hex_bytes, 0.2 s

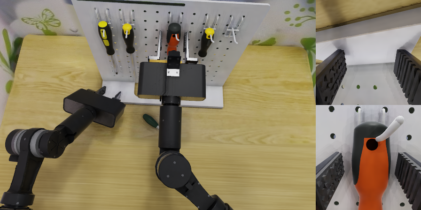R 45 422 290, 4 -14 99, 100 -1 -4, 52. L -137 642 235, 23 72 65, -94 0 33, 46. Camera 669, 2 96 29, 100 -2 0

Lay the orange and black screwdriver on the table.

80080080080D80F7EE6028008008008008008006C8
